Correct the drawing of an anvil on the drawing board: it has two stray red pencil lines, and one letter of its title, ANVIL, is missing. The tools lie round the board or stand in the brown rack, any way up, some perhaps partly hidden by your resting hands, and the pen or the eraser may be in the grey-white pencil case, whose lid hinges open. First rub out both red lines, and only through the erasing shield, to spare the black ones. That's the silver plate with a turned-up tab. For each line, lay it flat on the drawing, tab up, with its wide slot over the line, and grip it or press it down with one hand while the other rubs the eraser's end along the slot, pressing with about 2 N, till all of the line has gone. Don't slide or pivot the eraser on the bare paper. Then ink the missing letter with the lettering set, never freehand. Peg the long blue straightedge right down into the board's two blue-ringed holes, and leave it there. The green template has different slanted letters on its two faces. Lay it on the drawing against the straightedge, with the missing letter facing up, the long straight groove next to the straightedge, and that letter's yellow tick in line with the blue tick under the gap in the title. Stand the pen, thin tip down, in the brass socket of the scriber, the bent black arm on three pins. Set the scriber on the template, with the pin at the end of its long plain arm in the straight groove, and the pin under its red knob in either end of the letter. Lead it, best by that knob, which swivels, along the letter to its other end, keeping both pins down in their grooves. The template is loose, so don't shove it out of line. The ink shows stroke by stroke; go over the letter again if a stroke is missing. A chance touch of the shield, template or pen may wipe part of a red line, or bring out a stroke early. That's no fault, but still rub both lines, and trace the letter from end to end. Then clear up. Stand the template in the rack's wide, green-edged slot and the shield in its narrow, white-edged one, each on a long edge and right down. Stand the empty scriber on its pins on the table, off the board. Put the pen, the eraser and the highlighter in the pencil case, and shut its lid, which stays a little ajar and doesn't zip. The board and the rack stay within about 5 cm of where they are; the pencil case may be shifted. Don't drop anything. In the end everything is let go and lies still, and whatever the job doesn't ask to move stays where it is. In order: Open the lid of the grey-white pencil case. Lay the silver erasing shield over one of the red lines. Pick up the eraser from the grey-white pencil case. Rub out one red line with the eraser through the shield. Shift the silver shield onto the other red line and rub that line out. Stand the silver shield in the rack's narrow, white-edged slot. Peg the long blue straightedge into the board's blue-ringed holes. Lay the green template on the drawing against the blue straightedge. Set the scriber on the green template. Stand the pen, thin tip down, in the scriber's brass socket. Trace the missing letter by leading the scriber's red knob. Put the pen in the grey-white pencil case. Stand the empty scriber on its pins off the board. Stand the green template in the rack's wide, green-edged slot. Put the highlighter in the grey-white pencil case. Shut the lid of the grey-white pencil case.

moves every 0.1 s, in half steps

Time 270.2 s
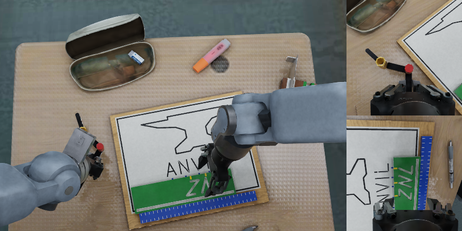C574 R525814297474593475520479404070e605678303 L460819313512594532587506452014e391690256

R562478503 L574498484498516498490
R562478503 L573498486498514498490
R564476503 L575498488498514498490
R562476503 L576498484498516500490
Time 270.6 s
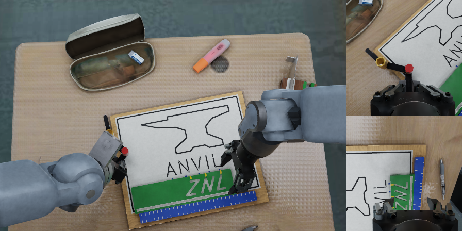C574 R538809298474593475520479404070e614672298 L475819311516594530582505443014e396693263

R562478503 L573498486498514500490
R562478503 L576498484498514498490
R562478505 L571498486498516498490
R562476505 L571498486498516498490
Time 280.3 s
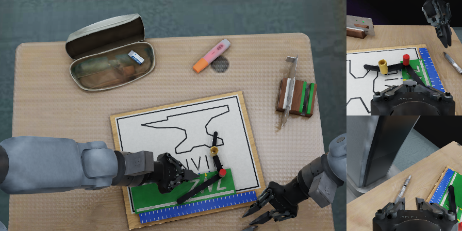C574 R549818276436569465431470566022e633685285 L522821302574567505506500400000e416697284

R501516486474526496500
R499514486474524498500e505528490
R501514486476522498500e509532485
R501512492480522498500
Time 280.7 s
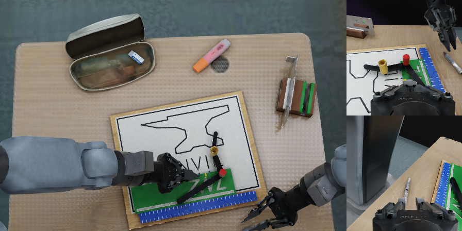C574 R549820273431563464444486582022e633690283 L522821302574567505506500400000e416697284

R500510494484516499500
R501510492484516501500
R499512490480518500500e512528479
R503512488482516499500e516528475
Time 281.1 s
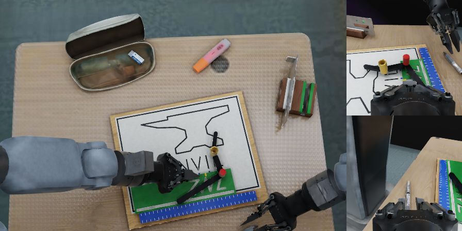C574 R548822270425557465457499590022e634695281 L522821302574567505506500400000e416697284

R502508500494510498500
R502506504
R500500502
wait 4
R488516495 L504512500
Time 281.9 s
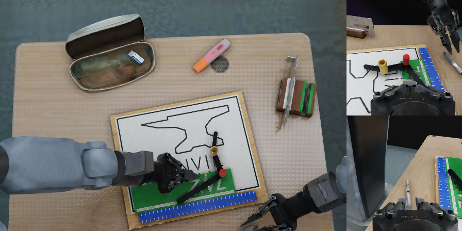C574 R548823270425557467460500592022e635697280 L522822302574567505506500400000e416697284

R479528490 L506524498
R479528484 L506526498
R485524491e501532488 L502518502
R487520493e505530482 L500510504
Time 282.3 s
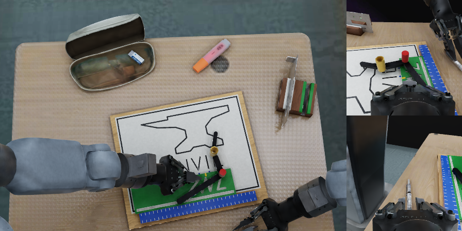C574 R543828268425557467459500591022e634702280 L523826302574567505506500400000e418700285

R490516495500500500500 L498506504
R494514496 L500506502
R494510498
R492510497e503518488 L500504500
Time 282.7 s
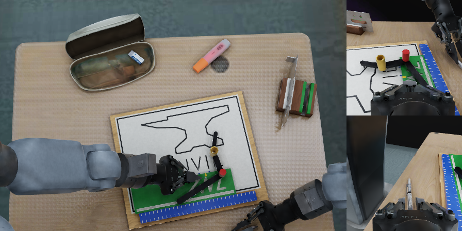C574 R542830267425557466459500591022e633704279 L523827302574567505506500400000e419701285

R492512497e505522484 L498508500
R492514497 L498510500
R498510498 L496510500
R498506500500500500478 L494510500
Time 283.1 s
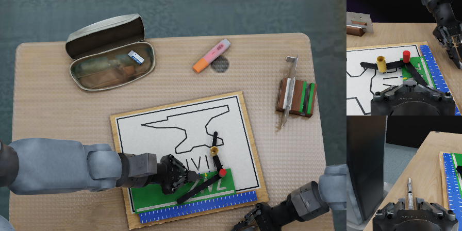C574 R541831266425557466459500591017e634707277 L524827303575566505506501400000e419702285

R500504502500500500478 L492510497
R500502500500500500488 L492510497
R500502500500500500491 L492510497
R500502500500500500491 L492510497
R500502500500500500491 L492510497
L492510497
L492510497
L492510497
L492510497
L492510497
L492510497
L492510497
L492510497
L492510497
L492510497
L492510497
L492510497
L492510497
R500480500 L492510497
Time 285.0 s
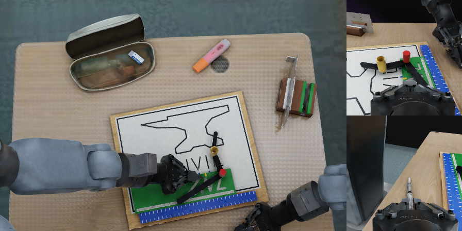C574 R541831266425557467459500591010e634707277 L524827303575566505506501400000e419702285

R500460500 L492510497
R496444500 L492510497
R492442499e532472474 L492510497
R494462498e524486478 L492510497
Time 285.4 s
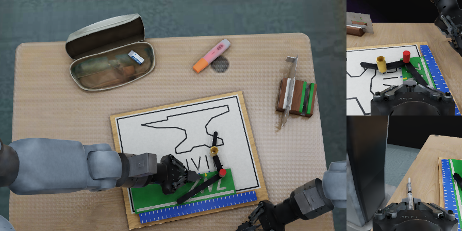C574 R541823267426558467459500591010e638702274 L524827303575566505506501400000e419702285

R492480501 L492510497
R494492496 L492510497
R496494498 L492510497
R496494498 L492510497
R496494498 L492510497
R494494498 L492510497
R494494498 L492510497
R496494498 L492510497
R496494498 L492510497
R496494498 L492510497
R496494498 L492510497
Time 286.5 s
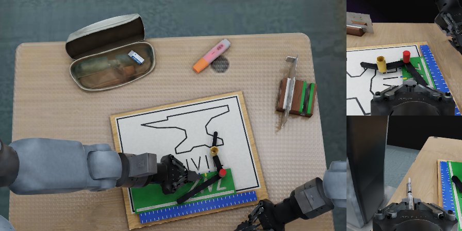C574 R541822267425558467459500591010e639701273 L524827303575566505506501400000e419702285

R496494498 L492510497
R498496500 L492510497
L492510497
L492510497
R497464516512490495490 L492510497
R496430530525480490490 L492510497
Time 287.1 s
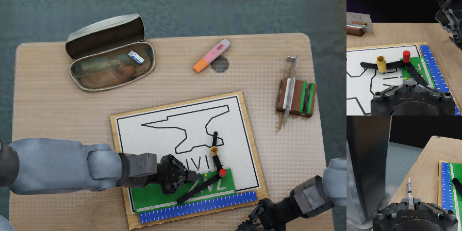C574 R541820267428560466456499590010e640699273 L524827303575566505506501400000e419702285

R485408541531478490490 L492510497
R483408535531478490490e528442474 L492510497
R486422527527480490490e522460476 L492510497
R486434525523484492490 L492510497
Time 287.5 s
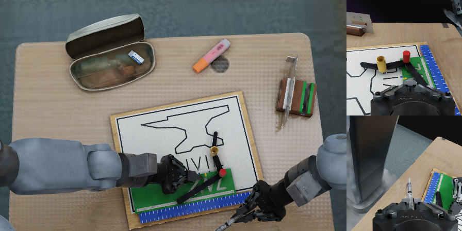C574 R540802275440574470441484579010e646686269 L524827303575566505506501400000e419702285

R488450523523484492490 L492510497
R490460529525482492490 L492510497
R490468529527480490490 L492510497
R489472535529478488490 L492510497
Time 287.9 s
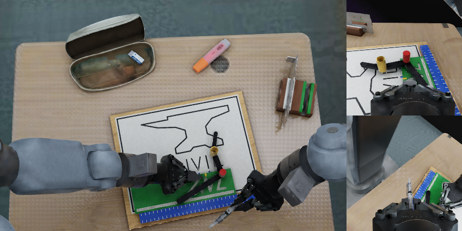C574 R539795282449583477430475567010e646681270 L524827303575566505506501400000e419702285

R490478527525482490490 L492510497
R492486523521486492490 L492510497
R493492517517486493490 L492510497
R492492519517486493490e491500513 L492510497
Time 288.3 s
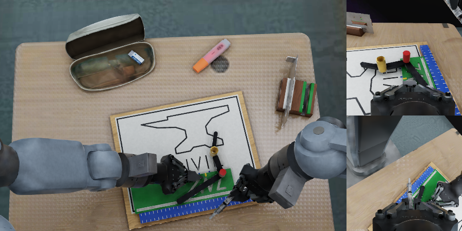C574 R537792287457589485421471554010e643679273 L524827303575566505506501400000e419702285

R494494524519486491490e491502513 L492510497
R492496521519486491490 L492510497
R493498517519486491490 L492510497
R492496521521484492491 L492510497
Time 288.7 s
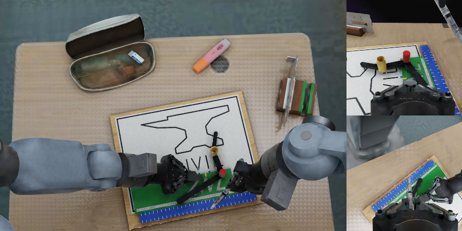C574 R537792291463593493415469544010e641679276 L524827303575566505506501400000e419702285

R492498521519484491490 L492510497
R494500520517486491490 L492510497
R496502520519486491490 L492510497
R494502520519486493491 L492510497
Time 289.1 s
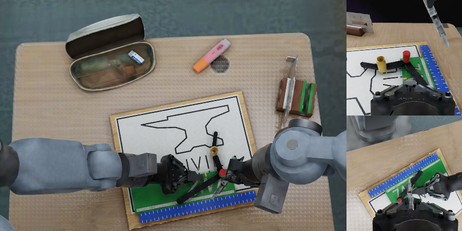C574 R535792296469595504409470528010e637677281 L524827303575566505506501400000e419702285

R495502518517488493490 L492510497
R496502520517488491490 L492510497
R495500518517486491490 L492510497
R495500518517486493490e485504515 L492510497
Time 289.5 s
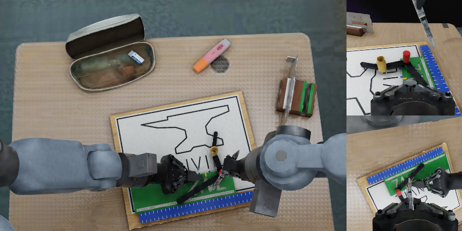C574 R535792301474596513405472516010e633676285 L524827303575566505506501400000e419702285

R494504526523484490490e478506520 L492510497
R492508529527480488490 L492510497
R490508525527478488490 L492510497
R494510526525480488490 L492510497
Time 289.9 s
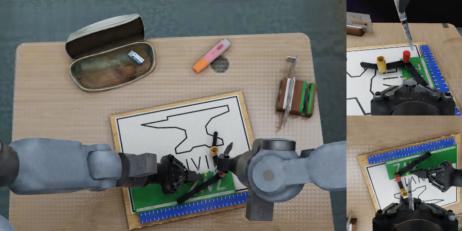C574 R533793308479593529402479497010e627677290 L524827303575566505506501400000e419702285

R492510525523482488491 L492510497
R494510526523484488490 L492510497
R496512528523484490490 L492510497
R498514524521484492491e473512518 L492510497
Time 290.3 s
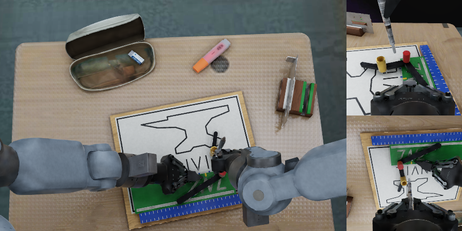C574 R531794313481588543402488481010e619677296 L524827303575566505506501400000e419702285

R501516518517488491490 L492510497
R499514512513492493490 L492510497
R497510512510492495490 L492510497
R499510512510492495490 L492510497
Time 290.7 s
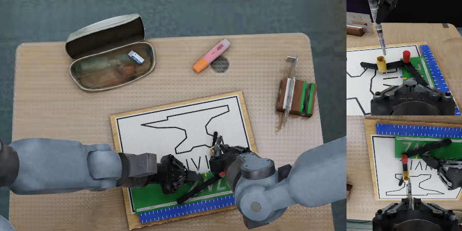C574 R531795316482585550404495474010e615679298 L524827303575566505506501400000e419702285

R501512514510492495490 L492510497
R499512512510492495490 L492510497
R501508510508494495490 L492510497
R500506502 L492510497
